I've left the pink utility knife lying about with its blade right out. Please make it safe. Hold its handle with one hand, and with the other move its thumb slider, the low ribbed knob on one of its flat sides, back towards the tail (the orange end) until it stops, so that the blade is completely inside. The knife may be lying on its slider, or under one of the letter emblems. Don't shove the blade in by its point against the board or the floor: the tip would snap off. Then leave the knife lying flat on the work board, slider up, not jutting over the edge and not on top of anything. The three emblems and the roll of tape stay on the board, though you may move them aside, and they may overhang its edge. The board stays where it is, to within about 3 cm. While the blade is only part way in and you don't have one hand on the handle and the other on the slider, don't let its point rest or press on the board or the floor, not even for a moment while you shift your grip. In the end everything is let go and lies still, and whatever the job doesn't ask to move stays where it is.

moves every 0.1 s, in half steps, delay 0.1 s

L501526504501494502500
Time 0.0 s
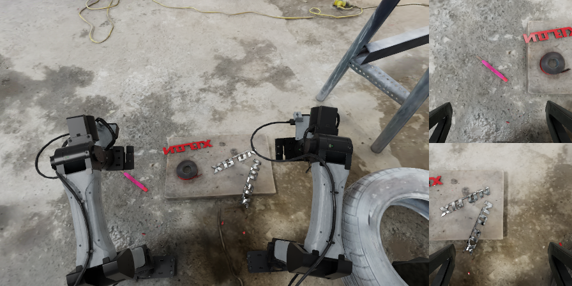C558 R566666352498587550600500505098 L428668345495588548600501507098

L502552509504488502500
L503576508504482502495
L500580503504476502495
L498580501505474503500
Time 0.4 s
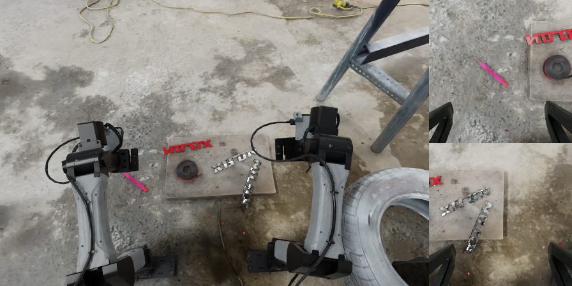C558 R566666352498587550600500505098 L429677347493587549599502511095

L497580502507472502491
L497582502507470502491
L497582502507468502500
L494582502507466505489
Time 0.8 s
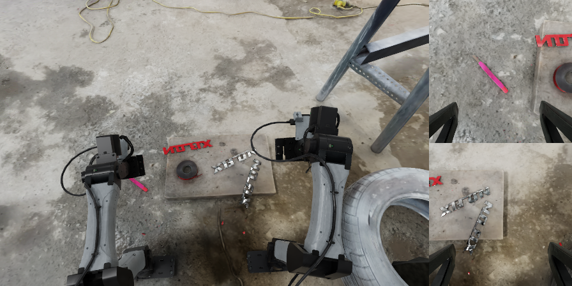C558 R566666352498587550600500505098 L430692350486585552598502522086

L494580502507464505489
L491580502509462505495
L490580503509458505489
L487582500509456505489
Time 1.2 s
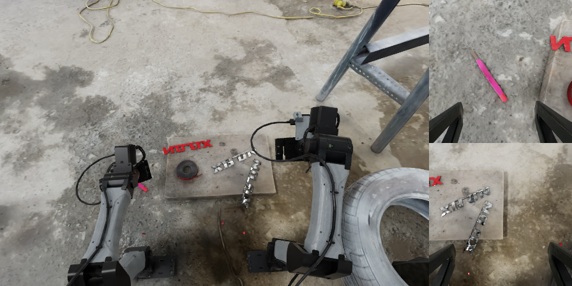C558 R566666352498587550600500505098 L430706352477582552593503536073

L487574500509458505494
L488574497508456507488
L486566498509458505489
L485558497509460505495
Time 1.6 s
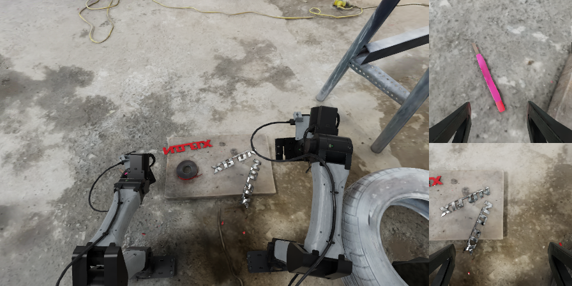C558 R566666352498587550600500505098 L431719353466579551585502552057

L485536494507470505500
L488526494508470507495
L490524497508472507495
L492528496508472507500
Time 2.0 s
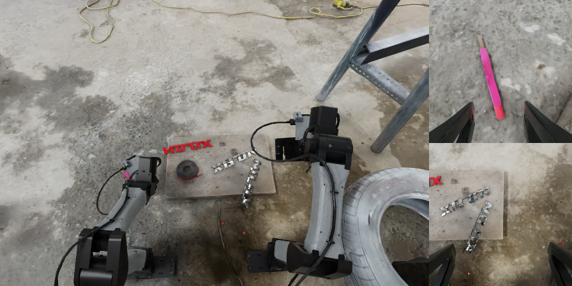C558 R566666352498587550600500505098 L430726353458577548577502564051

L489526496508474507500
L489520496508476507500
L489512493507482505500
L491510495507482505500
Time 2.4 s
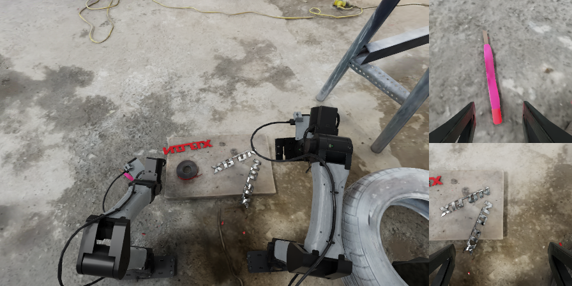C558 R566666352498587550600500505098 L430730353452575545570501572050

L492512496508480507500
L492518496508478507500
L492512496508480507500
L492504496507484505500
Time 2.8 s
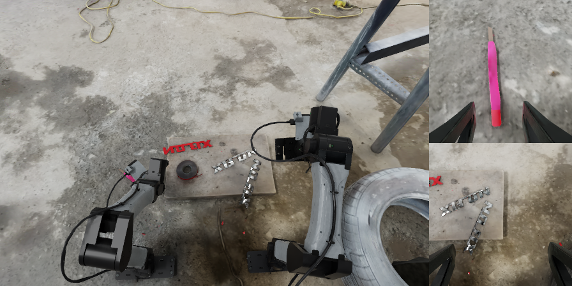C558 R566666352498587550600500505098 L430733353448574543564501577050

L493498498504490505500
L493496498504494505500
L494496499504496505500
L496496498
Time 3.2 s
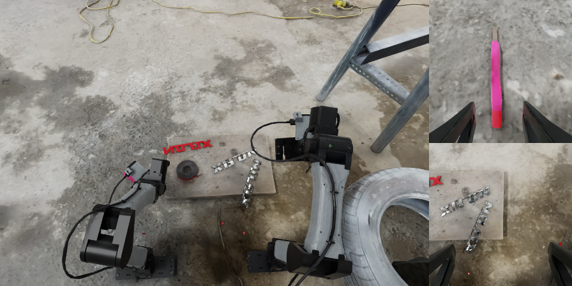C558 R566666352498587550600500505098 L429733353445573542561500580050

L497498500
hold
hold
hold
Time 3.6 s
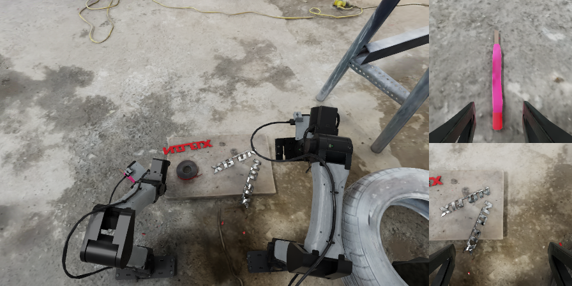C558 R566666352498587550600500505098 L429733353444571542560500580050

hold
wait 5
L477502516
L454504532
L440524537
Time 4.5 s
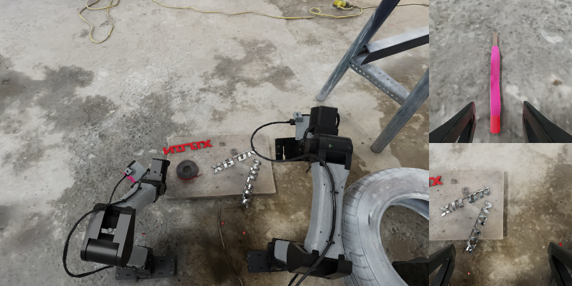C558 R566666352498587550600500505098 L427733355443570543559498581050

L440538540492504499500
L461544531492508499500
L477540526493510498500
L492528519496510498500
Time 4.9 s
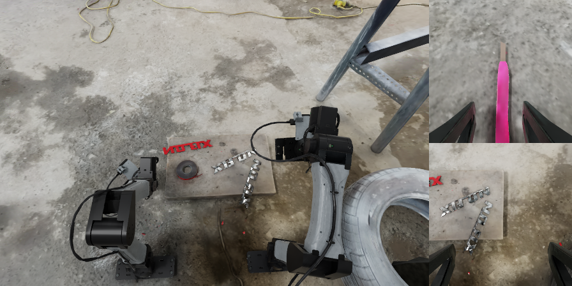C558 R566666352498587550600500505098 L418740359442570541557499582050

L495526509495506497500
L498520504496504498500
L497516502
L496512501
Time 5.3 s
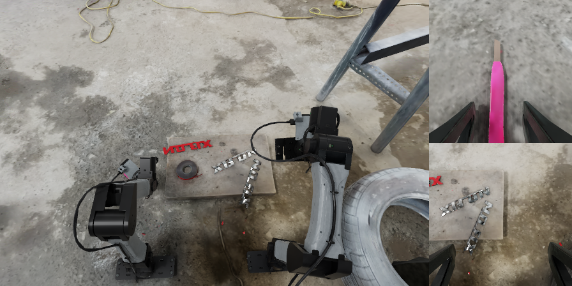C558 R566666352498587550600500505098 L418743361442570542558500581050

L497512500
L497510500
L496506498
L496504498
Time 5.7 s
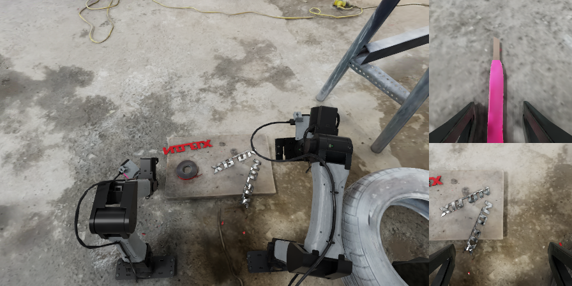C558 R566666352498587550600500505098 L418745361442570542558500581050

L497504500
L497504500498504497494
L497504500498504497494
L499504498498502497488
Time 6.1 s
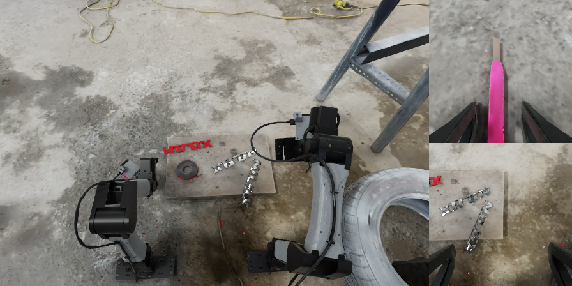C558 R566666352498587550600500505098 L417745361443571542559500581046

L500502497497502500488
L502502496499502498488
L503502498499500498488
L502502496499500498488
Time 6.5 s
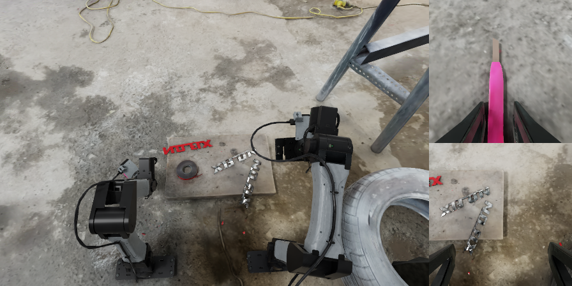C558 R566666352498587550600500505098 L417745362443571542560500580028

L502502496499500498488
L502502499499500498488
L502502499499500498491
L502502499499500498492
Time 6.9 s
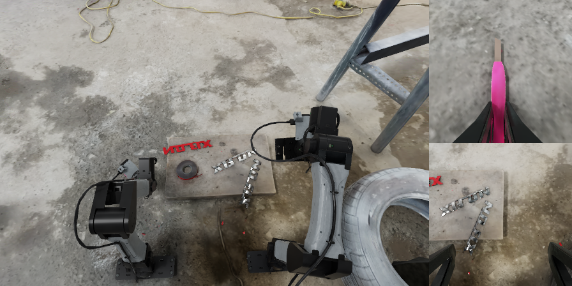C558 R566666352498587550600500505098 L417745361443571542559500580013

L503502500500500500495
L501500502502500499495
L502496499500500500504
L502490499
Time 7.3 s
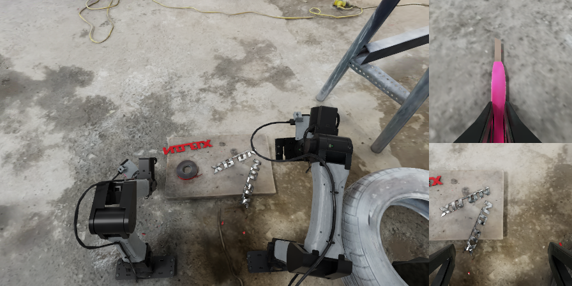C558 R566666352498587550600500505098 L417745361443571542559500580013

L501466502
L502446503
L501424514507500499500
L496406531517498502500
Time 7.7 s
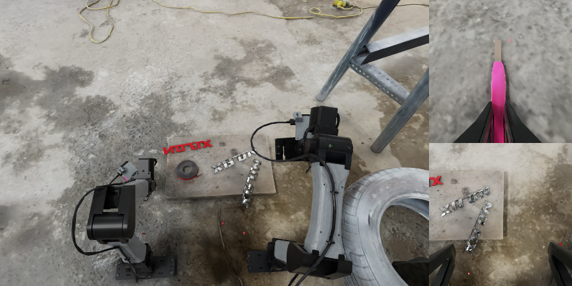C558 R566666352498587550600500505098 L418744357445575536560506580013

L495414542521498504500
L494438538519498505500
L492458529514498504500
L494464525514498504500
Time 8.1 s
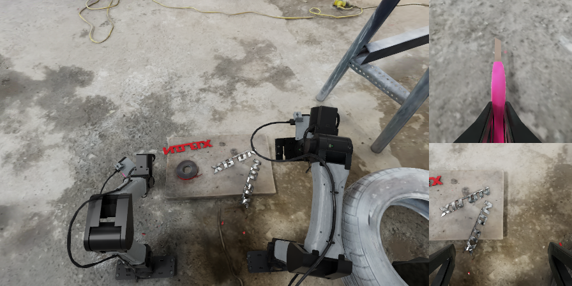C558 R566666352498587550600500505098 L418737358446575538561504580013

L493464526514498504500
L493462526514498504500
L494466525514498504500
L494474518509498505500
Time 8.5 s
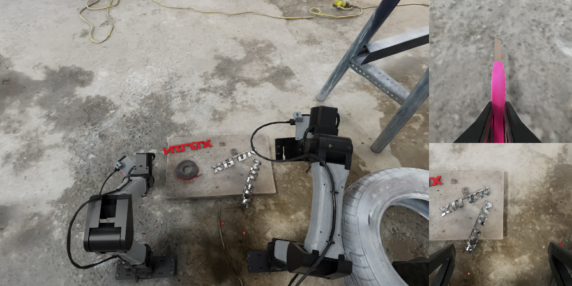C558 R566666352498587550600500505098 L418735360446574540561501580013

L495486507505498503500
L496494501
L497496500
hold
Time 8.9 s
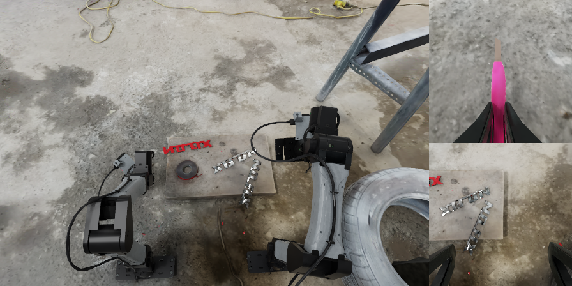C558 R566666352498587550600500505098 L418733361445572542560500580013

hold
hold
hold
R479504512504500505500 L500500500505500493500
R459508525506500511500 L501498502513502487500
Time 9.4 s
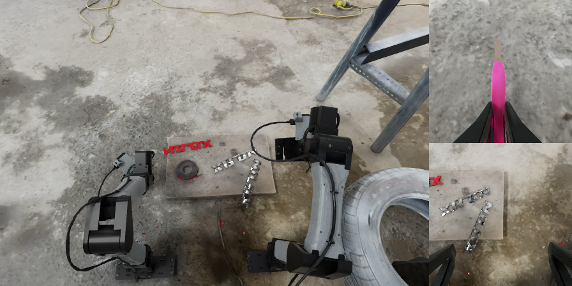C558 R565666353497587550600500505098 L417732361444571542560499580013

R438514534508502517493 L506498501520502480500
R429514536508506519493 L512508493520506474500
R431514532508506519500 L518518491516508472500
R432512530507508522495 L522520493516508469500
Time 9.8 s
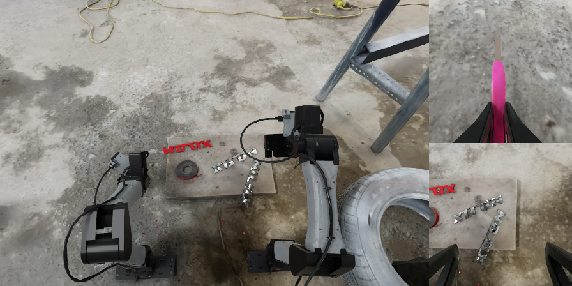C558 R555668359490584554599506509092 L416728363448568552559484579013

R432514533506508523495 L525518496517508466500
R435514531506508523500 L525516496518508468500
R431516532504506525494 L527514499520508467500
R428522534503506526494 L531512501518508465500
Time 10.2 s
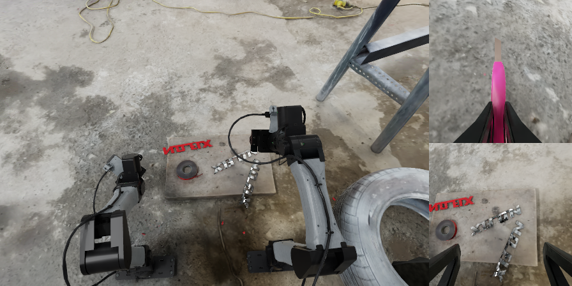C558 R544670365482579559598516509086 L417727364457566562558468575013

R431520532501504524500 L531514501517508466500
R430522530500504526494 L532510502520508467500
R426520533501502527494 L535508503518508465500
R428520529499500528500 L534510501517508466500
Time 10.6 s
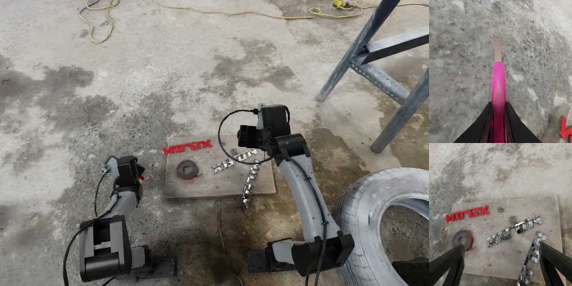C558 R533673372474573563596527509078 L418724366465561571555452568013

R424524527498498530494 L537506504518508465500
R420522528498496532494 L539506505520508464500
R423522525496496531500 L538506503518510465500
R422524524495494532493 L539504505518510465500
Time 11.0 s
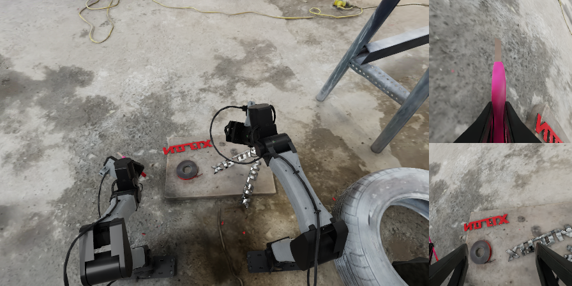C558 R521675378463566565591539512072 L421721368473554579549436560013

R417524524494492535493 L542500508520510464500
R424522519494492531500 L542502508517510466500
R421526516490490533492 L543500509517510464500
R417522517491486537493 L547498511520510461500
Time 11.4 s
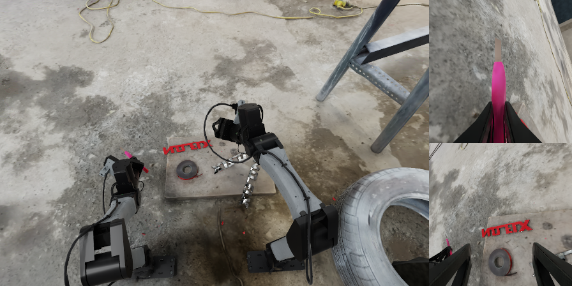C558 R510678384451559564584553515063 L424717371481545587541423548013

R432520510491488530500 L545506508514510466500
R429526507486484531493 L550508512513512464500
R421520509487482536493 L556506517517512461500
R415522508485478540490 L567498524522514457500
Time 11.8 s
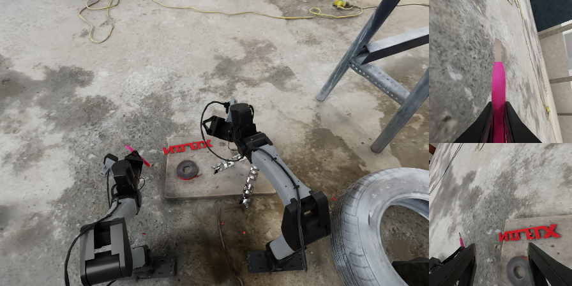C558 R499680388439550561573566519053 L427710375486531594532411533013

R416530503481474540493 L571500525520516454500
R423528497478472540500 L571498528518516455500
R426526490477468539500 L570494531520514454500
R431522483474466535500 L570486537521514455500
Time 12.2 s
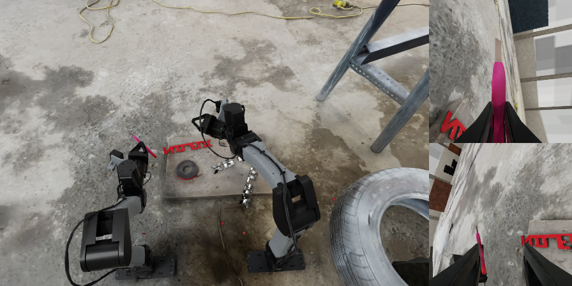C558 R487683392424538553555580523046 L435702381495512599517402513013

R435520480473464534500 L566478542521512455500
R454508480480472526500 L546488532512508467500
R461496480483474524500 L540486532511506471500
R465486482489476521500 L539488530510506474500
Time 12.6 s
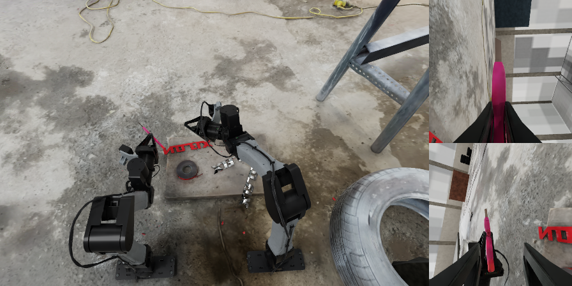C558 R480688392413530538540590520045 L444697386501498600500400498013

R469490484489478519500 L542484533511506476500
R472492487490480516500 L537492527508506478500
R477488487493482513500 L530498522506506482500
R480484490494484512500 L526502520503506485500
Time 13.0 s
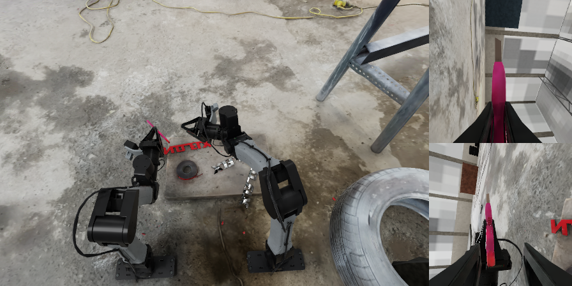C558 R477689390407525529530594518045 L449691390501489599490401489013

R484482492496486511500 L525506519501506489500
R483480495497488510500 L526506517501506489500
R486480498499490508500 L526506517503506490500
R486478498501490507500 L526508517501508492500
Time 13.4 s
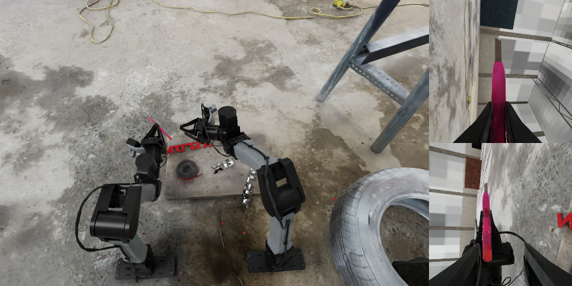C558 R475689388405522523526595515045 L450689392500484599485402485013

R486480498501490507500 L525508516501508492500
R487480500502492509500 L524510511499508493500
R490480500502494506500 L523514510498506494500
R493482501501494504500 L519518508496506495500
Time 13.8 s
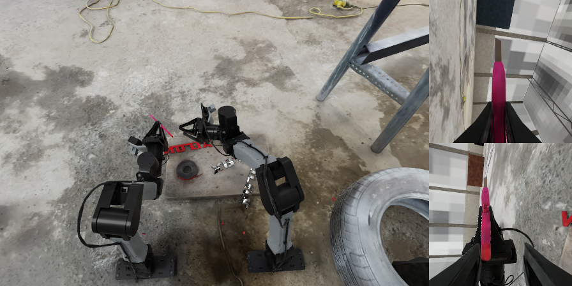C558 R474689388404520521523596515045 L452687394500482598482403482013

R493484501502496503500 L517518509495506497500
R492484503 L516518508496508498500
R494488502 L516518508496508498500
R496492501 L515518506496506498500
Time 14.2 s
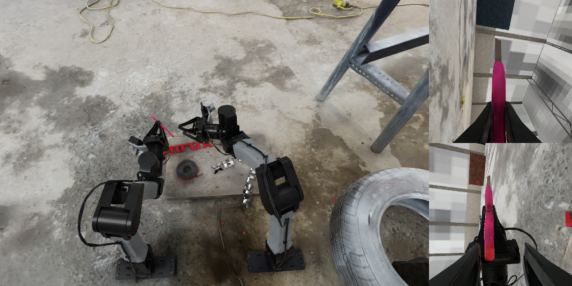C558 R474688388404519520522596516045 L452688394500482598481403482013

R497496500 L512508503499506498500
L508502501
L506498501
L504500502
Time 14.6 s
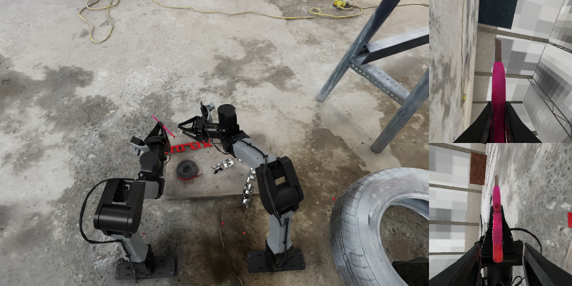C558 R474687388404519519522596516045 L453689395501483599480403484013

hold
hold
hold
hold
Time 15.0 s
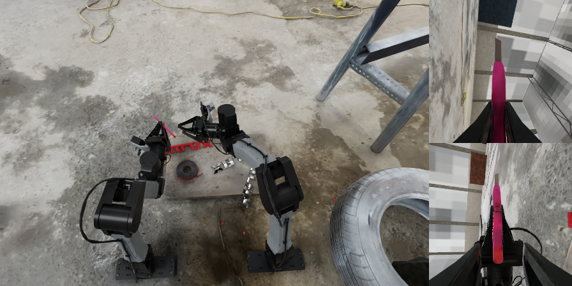C558 R474687388404519519522596516045 L454689395503483599480403484013

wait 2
R488502491
R478502485
R476506483500500500500
R480512485
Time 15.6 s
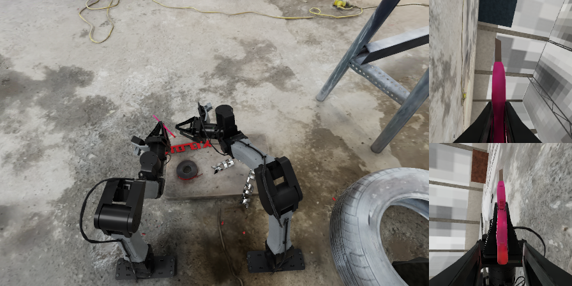C558 R471686386403517517520596518045 L454689395503483599480403484013

R487516490497504500500
R490522490496506498500
R494528489495506497500
R498532491493506495500
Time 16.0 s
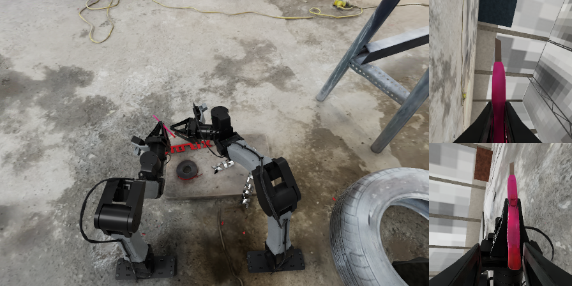C558 R467684384402515516518596521045 L454689395503483599480403484013

R499528493495506497500
R498526491495506497500
R497528490492506496500
R501528492492506496500
